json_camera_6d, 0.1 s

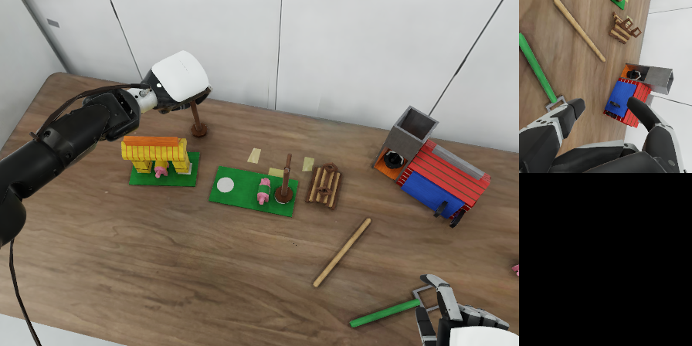R 248 187 572, -3 -36 93, 0 -93 -36, 46, tips -10 121 180, -8 189 174, -12 129 110, -34 125 105, -51 127 109. L -148 -156 830, -6 25 97, 91 -39 16, 11, tips 50 141 168, 46 173 161, 41 132 105, 62 129 97, 78 128 96. Camera 764, 0 -48 -88
{"right": {"position": [0.248, 0.187, 0.572], "rotation": [-1.000, 0.010, -0.023, -0.001, -0.934, -0.358], "gripper": 0.046, "thumb": [-0.010, 0.121, 0.180], "index": [-0.008, 0.189, 0.174], "middle": [-0.012, 0.129, 0.110], "ring": [-0.034, 0.125, 0.105], "little": [-0.051, 0.127, 0.109]}, "left": {"position": [-0.148, -0.156, 0.830], "rotation": [-0.412, -0.887, 0.208, 0.909, -0.386, 0.155], "gripper": 0.011, "thumb": [0.050, 0.141, 0.168], "index": [0.046, 0.173, 0.161], "middle": [0.041, 0.132, 0.105], "ring": [0.062, 0.129, 0.097], "little": [0.078, 0.128, 0.096]}}

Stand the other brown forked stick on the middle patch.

{"right": {"position": [0.248, 0.187, 0.572], "rotation": [-1.000, 0.010, -0.022, -0.002, -0.934, -0.357], "gripper": 0.050, "thumb": [-0.010, 0.122, 0.180], "index": [-0.008, 0.189, 0.174], "middle": [-0.012, 0.129, 0.110], "ring": [-0.034, 0.125, 0.105], "little": [-0.051, 0.127, 0.109]}, "left": {"position": [-0.144, -0.163, 0.801], "rotation": [-0.446, -0.879, 0.170, 0.894, -0.425, 0.145], "gripper": 0.000, "thumb": [0.050, 0.141, 0.168], "index": [0.046, 0.173, 0.161], "middle": [0.041, 0.132, 0.105], "ring": [0.062, 0.129, 0.097], "little": [0.078, 0.128, 0.096]}}
